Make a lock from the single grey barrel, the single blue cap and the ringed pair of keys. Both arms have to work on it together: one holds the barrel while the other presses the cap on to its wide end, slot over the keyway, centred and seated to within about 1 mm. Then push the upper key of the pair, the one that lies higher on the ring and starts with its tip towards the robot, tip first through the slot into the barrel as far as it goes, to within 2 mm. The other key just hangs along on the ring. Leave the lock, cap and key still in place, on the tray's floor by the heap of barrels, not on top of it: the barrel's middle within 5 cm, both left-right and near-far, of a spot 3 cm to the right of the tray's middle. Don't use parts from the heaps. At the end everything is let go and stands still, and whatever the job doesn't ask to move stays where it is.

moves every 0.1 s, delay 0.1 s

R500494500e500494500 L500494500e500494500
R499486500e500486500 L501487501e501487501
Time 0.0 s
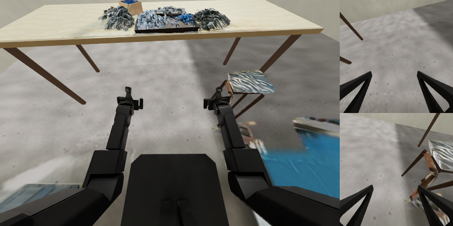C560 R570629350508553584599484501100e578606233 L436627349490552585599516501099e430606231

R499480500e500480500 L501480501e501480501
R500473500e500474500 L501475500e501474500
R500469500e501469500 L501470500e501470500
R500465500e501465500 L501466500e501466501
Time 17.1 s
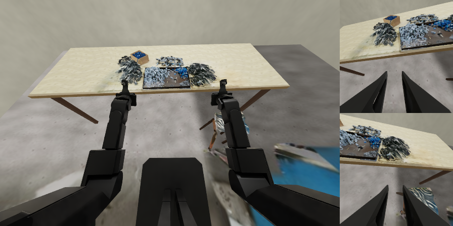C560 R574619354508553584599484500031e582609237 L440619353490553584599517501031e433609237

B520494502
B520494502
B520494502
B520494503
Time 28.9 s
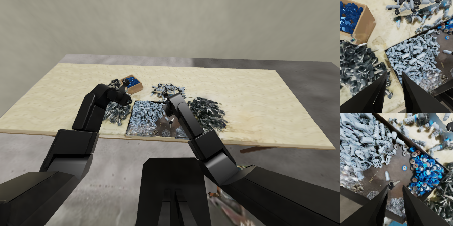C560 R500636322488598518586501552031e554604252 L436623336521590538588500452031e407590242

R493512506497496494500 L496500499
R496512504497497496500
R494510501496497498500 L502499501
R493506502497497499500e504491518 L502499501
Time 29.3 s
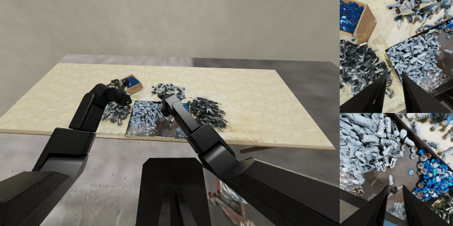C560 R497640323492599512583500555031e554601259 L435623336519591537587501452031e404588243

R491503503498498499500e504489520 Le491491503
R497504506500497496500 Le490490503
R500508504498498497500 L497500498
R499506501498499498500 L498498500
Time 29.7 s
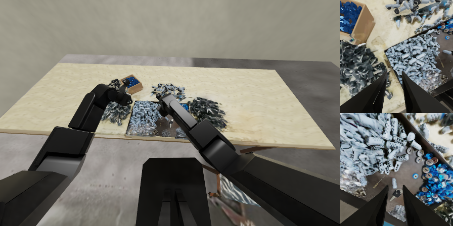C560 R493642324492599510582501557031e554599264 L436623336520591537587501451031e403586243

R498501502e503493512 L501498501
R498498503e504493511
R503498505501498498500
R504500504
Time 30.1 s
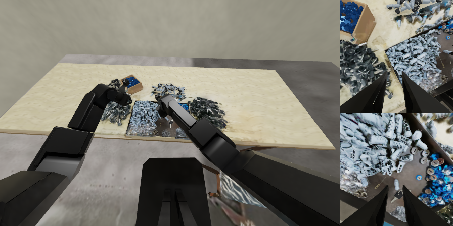C560 R492643323492599508581502558031e555597266 L436623336520591537588501452031e402586243

R503500503
R501498503
R501498503
hold
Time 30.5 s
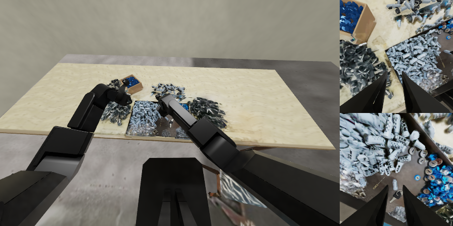C560 R493643324493599508581501558031e555597267 L436623336520591537588501452031e402586243

hold
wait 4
R499504499497495497500
R499508498493491494500
R498506499494494496500
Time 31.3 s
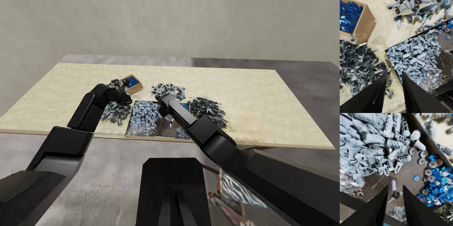C560 R494644324496600505578500562031e555596268 L436623336520591537588501452031e402586243

R497505499497497498500e501490514
R492505495498497500500e502490513
R499505500500497497500
R504508500
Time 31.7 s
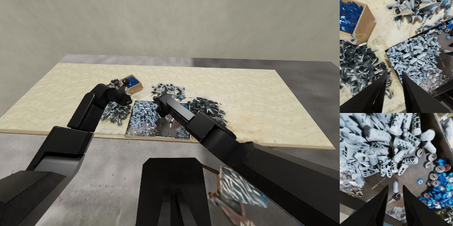C560 R492646323499600501575500566031e555593274 L436623336520591537588501452031e402586243

R501509499
R499507498e503494508
R498504498e503494508
R502500501
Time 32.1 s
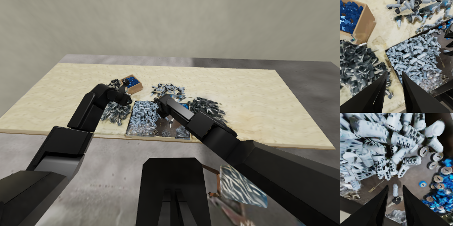C560 R492650323499600499575501566031e555591275 L436623336520591537588501452031e402586243

hold
hold
hold
R500501500
R500502500
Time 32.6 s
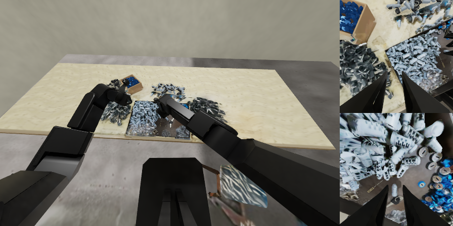C560 R492650323500600500575500566032e556590276 L436623336520591537588501452031e402586243

R500503499
R500503499e503493507
R499503499e503492509
R502501501
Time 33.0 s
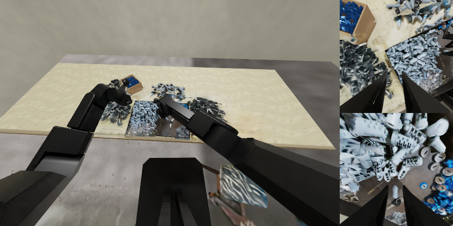C560 R492651323500600500575500566032e556590277 L436623336520591537588501452031e402586243

R501500501500500500468
R499500499499500500468
R499500499499500500483
R499500499499500500489
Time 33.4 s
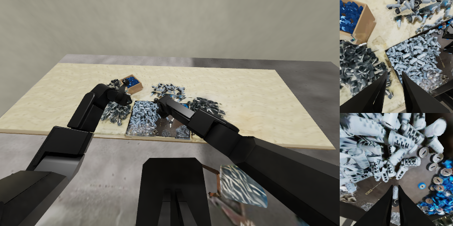C560 R493651324500600501575499566012e556589279 L436623336520591537588501452031e402586243

R498500498499500501489
R498500499500500501489
R499500498
hold
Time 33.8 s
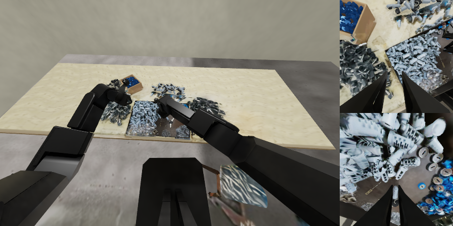C560 R493651324500600500575500566012e557589279 L436623336520591537588501452031e402586243

R499500498
hold
R500492499 L501499500
R500485499 L502499500
R505475501501504508490 L504499500
R510468502501508514490e534501495 L505499500
R518467502501511516490e542502491 L507499500e497496503
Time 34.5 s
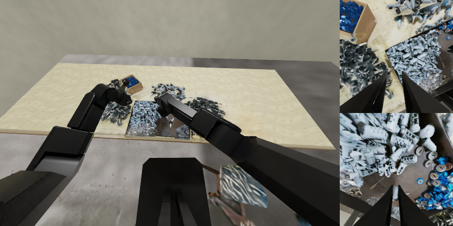C560 R493645323494600499577505563012e560589278 L436623336519591537588501452031e402586244

R520468501503510515490 L508499500e496495503
R512471498502510518490 L510498499
R508476497501510518490 L511497501
R513480499501511517490e529503484 L517499500500506501500
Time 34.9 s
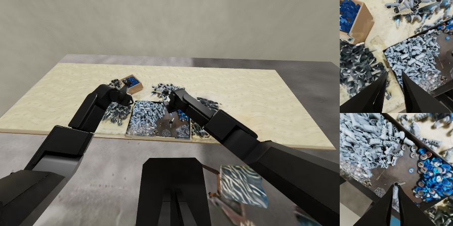C560 R500635324473596502583523551011e574591274 L438624336520591537588500453031e401585245

R516480500502512516490e531501484 L523500500499510502500
R523483501503511513490 L530502501498514503500
R518485497501510516490 L534505500498516503500e505493522
R517487497501510517490 L535509500497516504500e507492525
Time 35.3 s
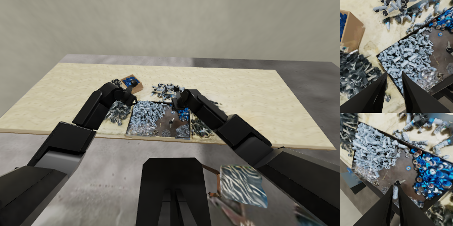C560 R505628325453588509583541538011e584592267 L446624336522592533580503440031e403584249

R519488500501511516490 L535510498496516505500
R520489500500512515490e516507472 L536509499497516504500
R518489499500512515490e513507471 L541509499497517504500
R519489500501511515490 L538509499496516505500
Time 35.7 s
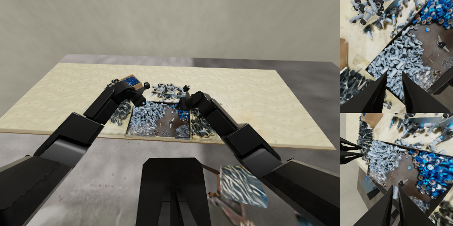C560 R511624325436574517576560526011e590596256 L460627335523594524563504422031e406582258

R518490499501511516490 L537509501497515505500e519492530
R519491500501512515490 L537509501497516504500e519490530
R520491499501512515490 L536509498497517505500
R520490499501511515490 L537509499496515505500
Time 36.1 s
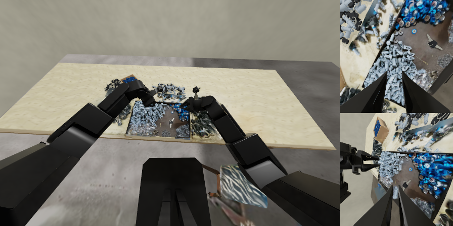C560 R517620325424558529564576516011e592599245 L474630335521597515543505410031e413579269

R520490499500511515490 L540509498496516505500
R519490500500512515490 L538509500497516505500
R518490500501512515490 L535509500497516505500e531485530
R515490499501511516490 L531513500497513506500e531485527
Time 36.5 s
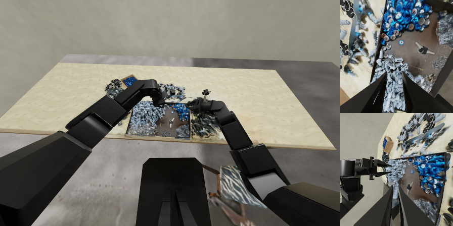C560 R524617326419541541548587507011e593602234 L488632335518598506520503402031e424577279

R514490499500511516490 L527515501497511507500
R517492500500512516490 L525520499498506507500
R516493499500511515490 L521522499498501508500
R511499499499507509490 L512516498498500506500
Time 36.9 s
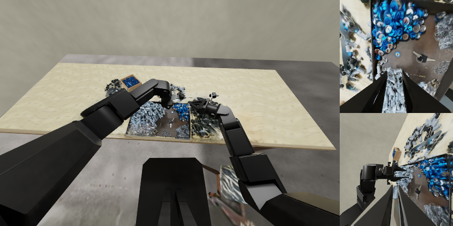C560 R530612327418522553528596503011e589604226 L499638335510600501507501400031e435573287

R509500499499506507490 L509513500499500505500
R509497500499507509490 L508511502500500505500
R509499498499507509490 L510512500500500505500
R507500498499505507490 L510510499500500504500
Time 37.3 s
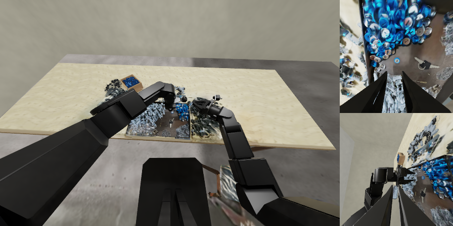C560 R533610327421512560517599501011e586605222 L502644335503600500507500400031e442573289

R506502498498504504490 L507506499
R507501499499504505490 L503503501e506494505
R507498498500505507490 L502501501e503494505
R509499499499506507490
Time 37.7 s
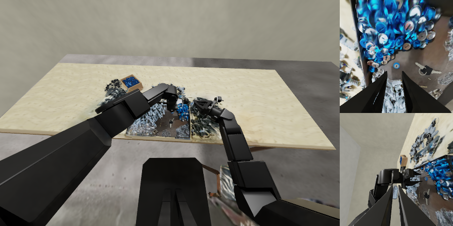C560 R535609327423507563509600501011e584606219 L504646335500600500507500400031e446573290

R509500498498506508490
R508500498499505506490
R505502498499503503490
R502503498e492501495
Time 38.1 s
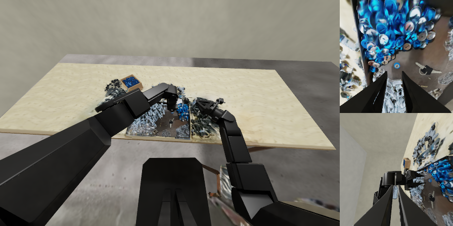C560 R537608327426501568501600500011e581607217 L504646335500600500507500400031e446572291

R502503498e492501496
R502502498
R502504498
R502503499
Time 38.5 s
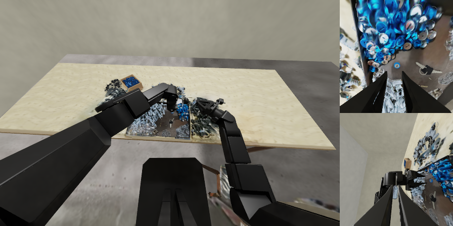C560 R538608327427500568500600500011e580607217 L503646335500600500507500400031e446572291

hold
hold
hold
hold
